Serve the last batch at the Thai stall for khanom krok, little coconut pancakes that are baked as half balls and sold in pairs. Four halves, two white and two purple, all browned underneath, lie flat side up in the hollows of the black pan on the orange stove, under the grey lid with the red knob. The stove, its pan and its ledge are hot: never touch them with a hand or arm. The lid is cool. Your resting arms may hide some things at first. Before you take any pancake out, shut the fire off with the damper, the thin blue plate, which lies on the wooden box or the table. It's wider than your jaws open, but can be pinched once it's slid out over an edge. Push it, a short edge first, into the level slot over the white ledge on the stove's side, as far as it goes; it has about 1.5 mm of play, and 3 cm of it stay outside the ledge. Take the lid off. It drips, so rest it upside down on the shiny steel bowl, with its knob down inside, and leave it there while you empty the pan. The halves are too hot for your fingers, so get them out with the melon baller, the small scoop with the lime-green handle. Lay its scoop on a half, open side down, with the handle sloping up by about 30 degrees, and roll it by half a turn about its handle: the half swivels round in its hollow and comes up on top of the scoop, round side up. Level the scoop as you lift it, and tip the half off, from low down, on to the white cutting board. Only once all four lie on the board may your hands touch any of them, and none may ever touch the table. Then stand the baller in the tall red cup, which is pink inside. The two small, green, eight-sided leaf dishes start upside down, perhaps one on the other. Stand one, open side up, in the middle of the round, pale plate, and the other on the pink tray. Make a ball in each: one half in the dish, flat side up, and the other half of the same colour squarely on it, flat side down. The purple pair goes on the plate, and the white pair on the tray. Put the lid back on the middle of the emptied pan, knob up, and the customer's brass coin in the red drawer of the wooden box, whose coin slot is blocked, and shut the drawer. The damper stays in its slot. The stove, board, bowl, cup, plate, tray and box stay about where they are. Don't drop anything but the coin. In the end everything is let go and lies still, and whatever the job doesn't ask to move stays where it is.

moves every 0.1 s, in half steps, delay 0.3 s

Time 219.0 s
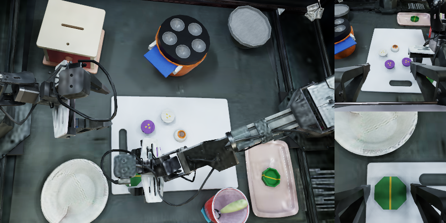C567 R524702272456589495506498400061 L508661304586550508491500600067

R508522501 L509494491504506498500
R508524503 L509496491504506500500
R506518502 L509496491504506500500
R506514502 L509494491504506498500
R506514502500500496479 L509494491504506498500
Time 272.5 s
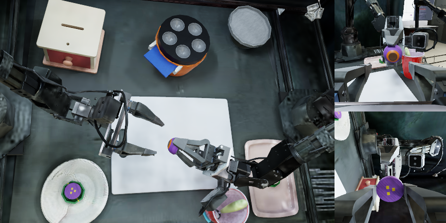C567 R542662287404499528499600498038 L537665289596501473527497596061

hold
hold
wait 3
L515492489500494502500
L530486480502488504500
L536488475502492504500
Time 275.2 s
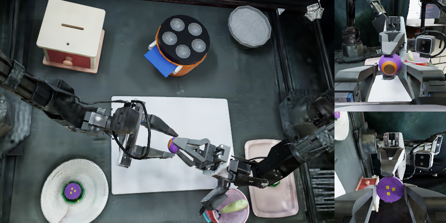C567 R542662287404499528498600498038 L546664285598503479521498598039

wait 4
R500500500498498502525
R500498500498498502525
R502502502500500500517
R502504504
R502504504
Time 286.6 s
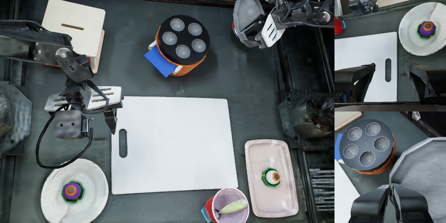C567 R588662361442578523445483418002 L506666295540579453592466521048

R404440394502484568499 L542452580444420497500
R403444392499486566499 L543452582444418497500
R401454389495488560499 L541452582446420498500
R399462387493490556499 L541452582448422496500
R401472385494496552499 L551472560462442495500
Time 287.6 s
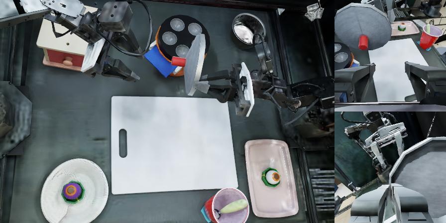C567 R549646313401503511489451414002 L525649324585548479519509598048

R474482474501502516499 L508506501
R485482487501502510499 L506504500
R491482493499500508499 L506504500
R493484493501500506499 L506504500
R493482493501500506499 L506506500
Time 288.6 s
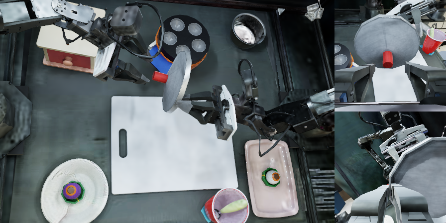C567 R542647306402490515492448415002 L528650324585548479518510598048

R493482491 L504504498
R493482491 L504504500
R493482491 L502504500
R493482491 L502504500
R495488494 L502504500
R496494496 L502504500
R498496498 L502504500
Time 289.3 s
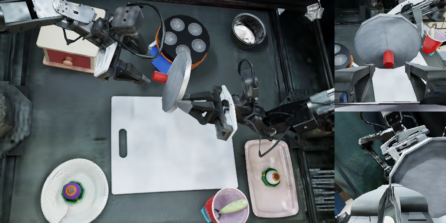C567 R541645306402489515493448415002 L528651324585548479518510598048

L502504500
hold
hold
hold
hold
hold
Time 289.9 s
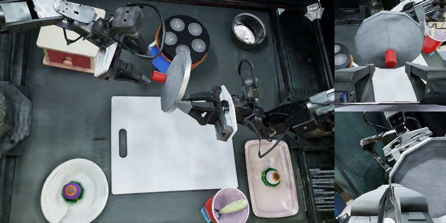C567 R541645305402488514494448415002 L529651324585548479518511598048

hold
L518510497500498504500
L535520493499494508500
L535524489499496510500
L527520492499496508500
L514510499
L506504502
L502500502500498502460
L500500502500498500460
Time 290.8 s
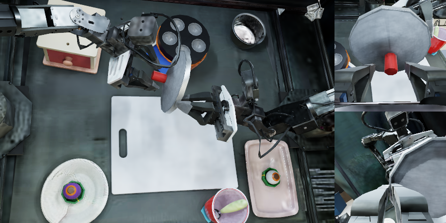C567 R541645305402488514494448415002 L535655322583553481515512598048

L500500500500500500474
L500500500500500500489
L500500502500500500489
L500500502500500500489
hold
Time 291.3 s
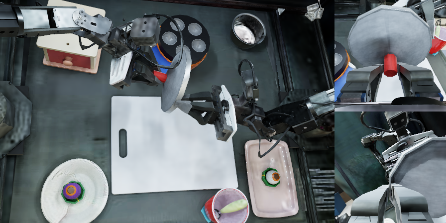C567 R541645305402488515494449414002 L535655322583553481515512598019

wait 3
R500500500500498500527
R500500500500498500527
R500500502500500500519
R500502504
R500502506
R500502506
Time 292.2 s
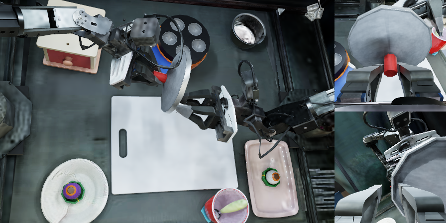C567 R541644304402487513495449414027 L535655322583553481515512598019

R500502506
R534506503
R569510496
R597500488498500500518 L505488514514514505490
R606486485500500500518 L512476527529528510490
R595484490500500498510 L519474540541540515490
R583488495 L520476548547546518490
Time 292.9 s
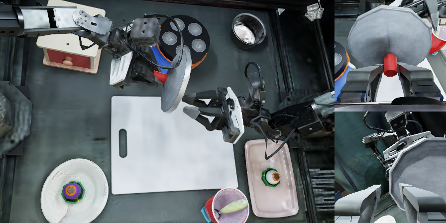C567 R549645304402487514495448415035 L535655322582554480518509598019

R550500500 L522480550549550520490
R524506502 L522482552549550520490
R510510505 L522484552549550520490
R508510505 L522488552549550518490
R508510505 L522490552549550518490
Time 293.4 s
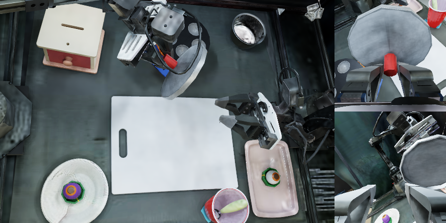C567 R563641301402487514495447415044 L540649332565571475552482583019

R506510502 L524492548549550518490
R506508502 L524496546549550518490
R506508502 L525500542549552518490
R506508502 L527502542549550518490
R506510502 L526504544551550518490
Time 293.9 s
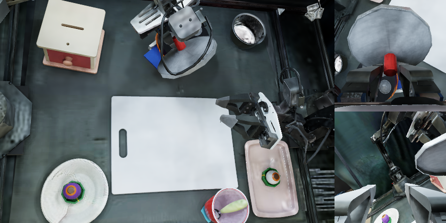C567 R563641302402487514495447415044 L545648345545588483583466545019

R506510502 L526508544551550516490
R506510502 L527512542549550516490
R506510502 L526514544549550516490
R506510502 L524516546551550516490
R504506500 L526520546551550516490
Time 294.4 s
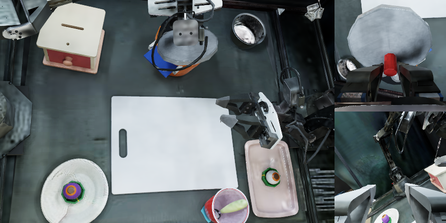C567 R563641302402487514495447415044 L551651355529596503596471494019

R502504500 L528524546551548516490
R502504500 L525532538541540511490
L520540528533532509490
L509544515520518506490
L502540504510508503490
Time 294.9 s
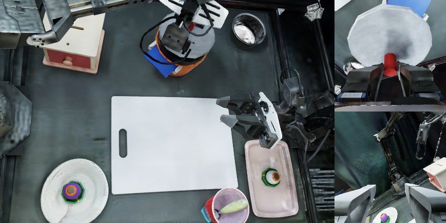C567 R564642302402488514494448415044 L557657366523593528587493451019

L498524498
L498508496
L498500496
L498498496
L499500494
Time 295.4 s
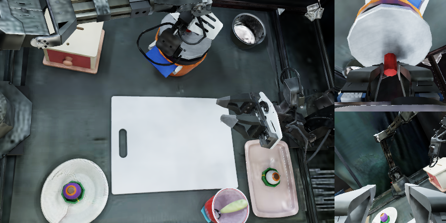C567 R564642302402488514494448415044 L558664369523591533583499444019

L499498494
L499498494
L499498494
L499498494
L498496496
L498492498
L498494498
L498492500
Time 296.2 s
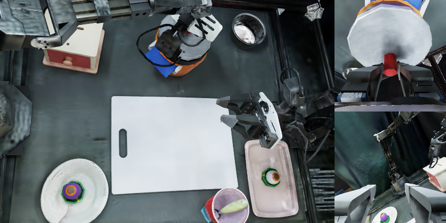C567 R564642302402488514494448415044 L558665368522592533582500443019

L500492500
L500492500
L500492500
L502494504
L503498508500500500490
L503496508
L501498510
L501508508
L501520508
L500520506
L498514506
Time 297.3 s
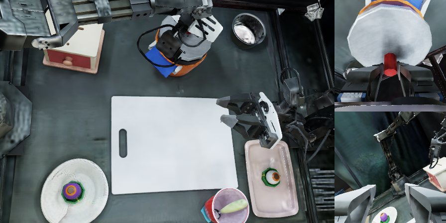C567 R564642302402488514494448415044 L558665368523592533582500443019

L498508506500498502527
L498506506500498502527
L498504506500498500519
L498502506
L496506506
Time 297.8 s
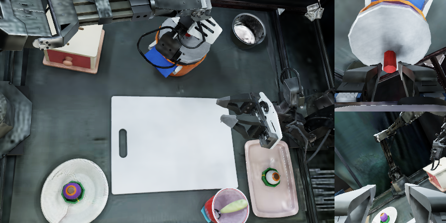C567 R564642302402488514494448415044 L559667368523591533582501443042

L496504506
L496504506
L488474495
L479446484
L451424464
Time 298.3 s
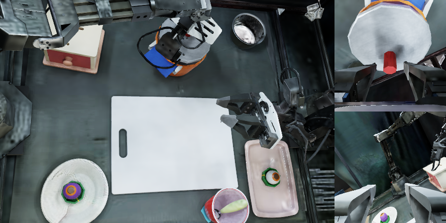C567 R564642302402488514494448415044 L559668368523591534582500443044

L430410446
L424428448
L431452456
L458476476
L479490492
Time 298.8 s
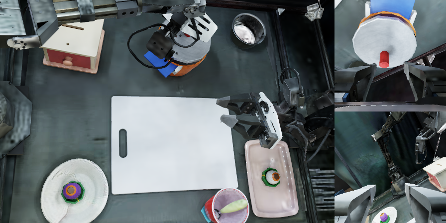C567 R564642302402488514494448415044 L549655360523591534582500443044

L492498499
L494498500
L496496500
L496496500
L496496500
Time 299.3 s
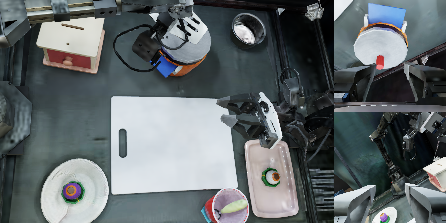C567 R564642302402488514494448415044 L544653357523591534582501443044

L496496500
L496496500
L496496500
L496496500
hold
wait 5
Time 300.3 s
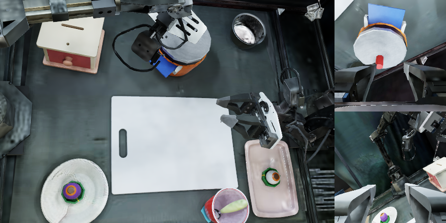C567 R564642302402488514494448415044 L544652357523591534582500443044

hold
hold
hold
hold
hold
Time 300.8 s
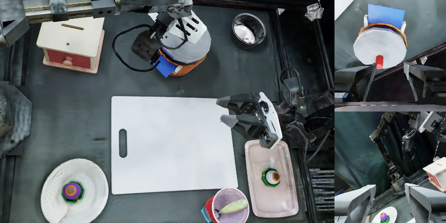C567 R564642302402488514494448415044 L543652357523591534583500443044

hold
hold
hold
hold
hold
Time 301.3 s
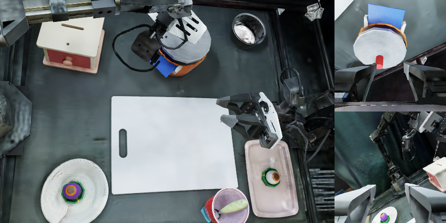C567 R564642302402488514494448415044 L543652357523591534583500444044

done
